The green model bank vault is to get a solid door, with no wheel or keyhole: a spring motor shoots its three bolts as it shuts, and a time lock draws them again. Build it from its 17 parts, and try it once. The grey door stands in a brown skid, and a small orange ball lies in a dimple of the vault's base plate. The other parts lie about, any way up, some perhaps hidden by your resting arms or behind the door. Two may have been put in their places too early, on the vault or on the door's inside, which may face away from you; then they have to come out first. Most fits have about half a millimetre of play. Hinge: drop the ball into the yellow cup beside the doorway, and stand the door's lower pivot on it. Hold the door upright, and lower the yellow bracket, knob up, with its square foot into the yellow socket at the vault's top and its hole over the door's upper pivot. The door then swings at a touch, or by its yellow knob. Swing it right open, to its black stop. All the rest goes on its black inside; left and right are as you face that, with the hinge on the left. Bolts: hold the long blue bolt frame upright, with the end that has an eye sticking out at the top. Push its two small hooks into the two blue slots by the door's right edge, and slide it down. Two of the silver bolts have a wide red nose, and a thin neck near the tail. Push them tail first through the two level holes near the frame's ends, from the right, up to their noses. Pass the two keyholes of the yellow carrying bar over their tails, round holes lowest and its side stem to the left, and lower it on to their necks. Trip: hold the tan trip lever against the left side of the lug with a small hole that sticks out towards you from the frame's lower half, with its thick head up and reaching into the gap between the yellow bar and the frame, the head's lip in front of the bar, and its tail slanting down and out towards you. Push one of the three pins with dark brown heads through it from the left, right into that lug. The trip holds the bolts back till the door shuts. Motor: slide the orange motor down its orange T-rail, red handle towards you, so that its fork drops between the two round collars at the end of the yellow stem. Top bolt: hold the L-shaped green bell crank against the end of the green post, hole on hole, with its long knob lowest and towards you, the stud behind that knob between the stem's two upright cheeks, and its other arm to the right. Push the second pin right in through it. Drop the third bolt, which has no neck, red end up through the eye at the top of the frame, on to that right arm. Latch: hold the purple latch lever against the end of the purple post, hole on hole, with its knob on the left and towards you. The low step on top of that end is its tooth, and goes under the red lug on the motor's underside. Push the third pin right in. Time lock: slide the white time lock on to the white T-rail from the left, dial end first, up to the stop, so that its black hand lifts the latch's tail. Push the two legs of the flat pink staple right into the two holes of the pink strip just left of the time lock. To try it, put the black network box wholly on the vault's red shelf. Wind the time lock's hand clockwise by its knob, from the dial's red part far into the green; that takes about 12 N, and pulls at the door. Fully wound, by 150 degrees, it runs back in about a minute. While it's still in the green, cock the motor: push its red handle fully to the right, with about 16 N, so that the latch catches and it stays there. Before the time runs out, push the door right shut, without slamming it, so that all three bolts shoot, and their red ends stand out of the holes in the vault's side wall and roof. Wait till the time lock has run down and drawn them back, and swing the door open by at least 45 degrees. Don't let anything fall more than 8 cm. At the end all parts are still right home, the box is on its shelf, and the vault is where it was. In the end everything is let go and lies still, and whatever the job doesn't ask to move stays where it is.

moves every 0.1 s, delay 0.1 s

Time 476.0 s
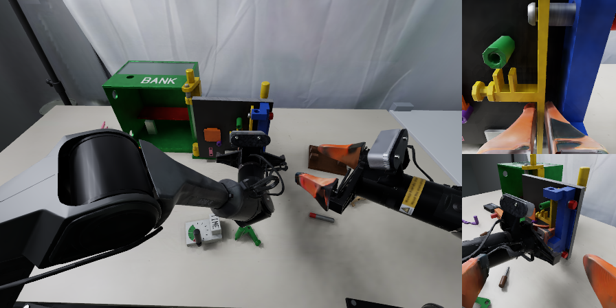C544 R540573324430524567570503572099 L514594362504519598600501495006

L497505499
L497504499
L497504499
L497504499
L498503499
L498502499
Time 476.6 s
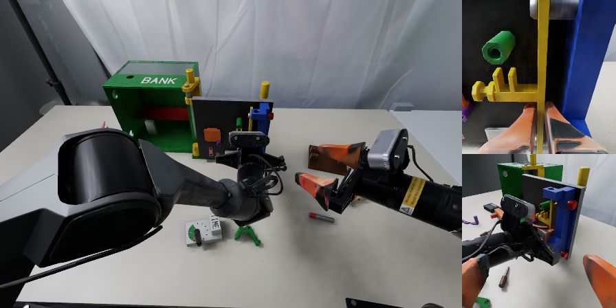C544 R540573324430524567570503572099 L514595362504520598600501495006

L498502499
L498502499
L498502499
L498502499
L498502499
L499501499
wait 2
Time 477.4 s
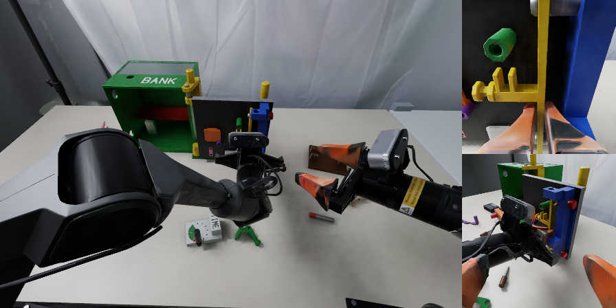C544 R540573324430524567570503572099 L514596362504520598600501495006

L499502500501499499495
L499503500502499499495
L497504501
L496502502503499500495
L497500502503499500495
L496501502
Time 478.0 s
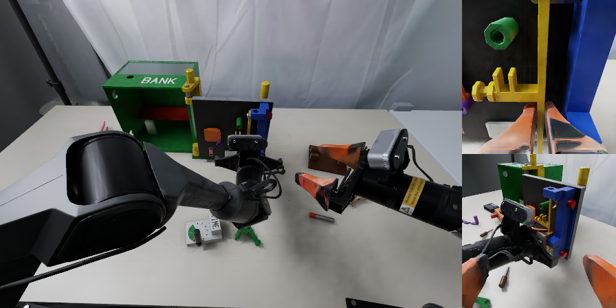C544 R540573324430524567570503572099 L513597362504520598600500496006

L495500502
L494498502
L493498502
L492498502
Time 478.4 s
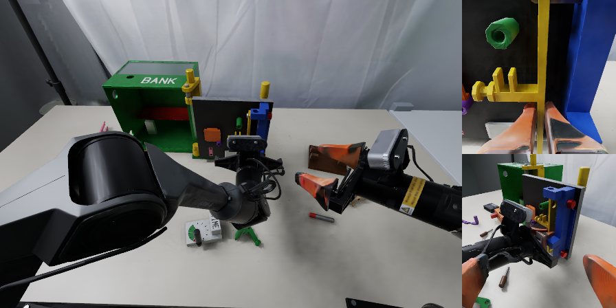C544 R540573324430524567570503572099 L513597362505519598600500495006

L492498502
L492498502
L495498502
L498498501
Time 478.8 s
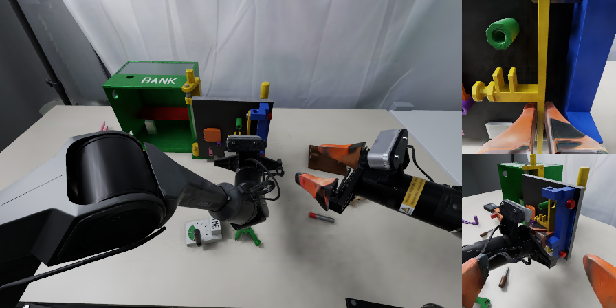C544 R540573324430524567570503572099 L513597362505519598600500495006

L499498501
L499497501
L499498501
L499498501
L499498500
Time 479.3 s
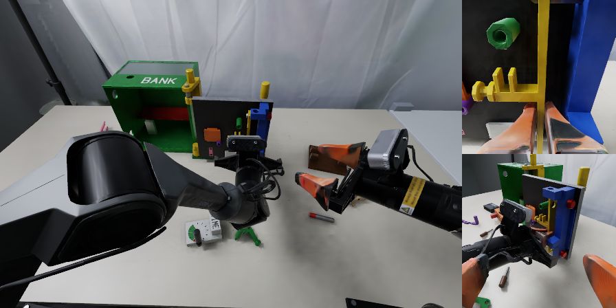C544 R540573324430524567570503572099 L513597362504519598600500495006

L499498500
L499497500
L499498500
L499498500
L499498500
L499497500
L499498500
L499498500
L499498501
L499498501501499500514
L499498500501499500509
L499498500501499500505
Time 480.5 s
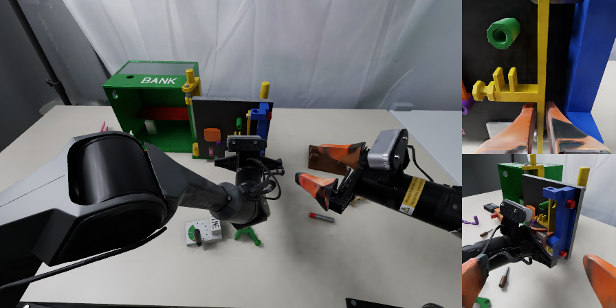C544 R540573324430524567570503572099 L513597362504519598600500496012

L499497500
L499498500
L499498500
L500498500
L500498500
L499498500
L499498500
L500498500
L500498500
L500498500
L500497500
L500498500
L500498500
L500498500
L500498500
hold
L500498500
hold
R510502512498506499500 L500497494
R520504523496512498500 L500497487
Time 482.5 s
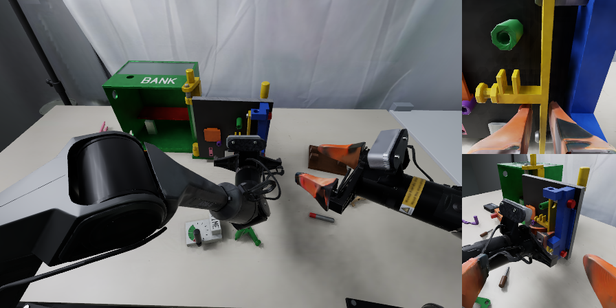C544 R540574324430524567570503572099 L512597362503518598600500497015

R522505526496513498500 L500497485
R526505529495515498500 L502487477501502499540
R529506530494516498500 L502477471501503498540
R527506528494515499500 L502474471502504497540
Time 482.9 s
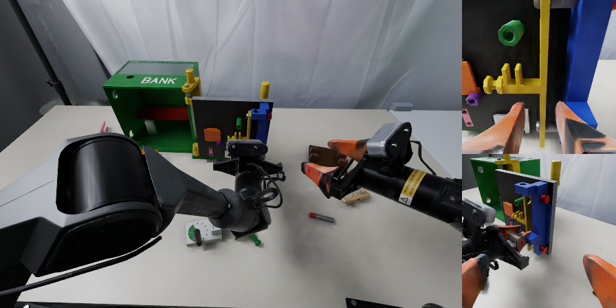C544 R547575331441528576579503561099 L511596358503518598600502497038

R527507525494515499500 L509465478503507495540
R527507523494515500500 L512457486505510494540
R528507524493515500500 L515450490505512494523
R519505518495511500500 L509467494503509496507
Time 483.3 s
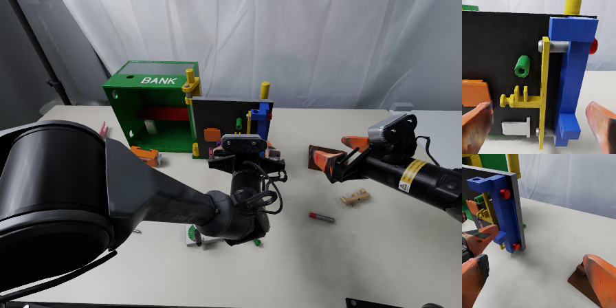C544 R557577340457534583590506544099 L512582351510512599600497491099

R519505516495511500500 L504470495503508497500
R521506516494512500500 L501468495503509498500
R526507518493514500500 L500460494505510497500
R519506514495510501500 L501470496503508497500
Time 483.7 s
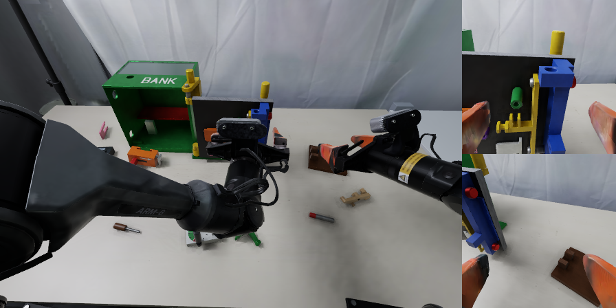C544 R564579344468539586595507532099 L513570350518507598598495483099

R519506512495510501500 L500470494504508498500
R521507512494512501500 L498468492505508498500
R525507514493514501500 L496461491506510498500
R518506511495510501500 L498471494504508498500
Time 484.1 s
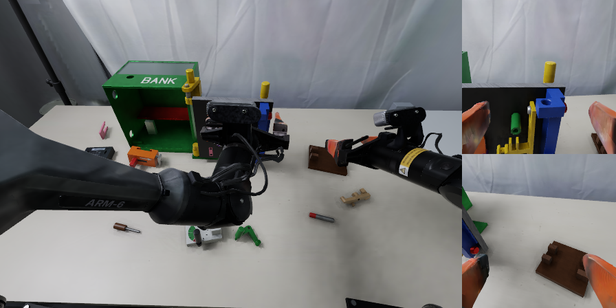C544 R571581347479544587598510519099 L512559348525500597597493475099

R518506510495510502500 L496471493505508499500
R519507509494511502500 L494469491506508500500
R523508510493514502500 L491463489508509500500
R517507508494510502500 L494473492506507500500
